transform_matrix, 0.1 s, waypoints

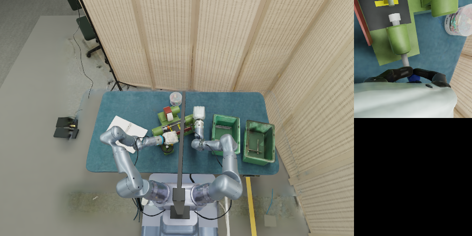R 567 -99 161, 33 8 -94, 91 22 34, 0, tips 2 108 95, -19 115 128, -26 79 87, -42 75 79, -59 69 78. L 361 72 106, 6 6 -100, 17 -98 -5, 38, tips 3 88 121, 21 123 145, 30 69 105, 44 68 91, 58 62 77. Camera -152 -7 1407, 48 3 -88, 3 -100 -2
right matrix: -0.235 0.914 0.332 0.567 0.972 0.220 0.083 -0.099 0.003 0.342 -0.940 0.161; gripper: 0.000; thumb: 0.002 0.108 0.095; index: -0.019 0.115 0.128; middle: -0.026 0.079 0.087; ring: -0.042 0.075 0.079; little: -0.059 0.069 0.078
left matrix: 0.984 0.166 0.060 0.361 0.162 -0.985 0.063 0.072 0.069 -0.052 -0.996 0.106; gripper: 0.038; thumb: 0.003 0.088 0.121; index: 0.021 0.123 0.145; middle: 0.030 0.069 0.105; ring: 0.044 0.068 0.091; little: 0.058 0.062 0.077

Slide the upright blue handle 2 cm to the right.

right matrix: -0.222 0.916 0.334 0.562 0.975 0.209 0.074 -0.089 -0.002 0.342 -0.940 0.161; gripper: 0.002
left matrix: 0.985 0.162 0.063 0.361 0.159 -0.985 0.061 0.073 0.072 -0.051 -0.996 0.135; gripper: 0.046; thumb: 0.003 0.089 0.121
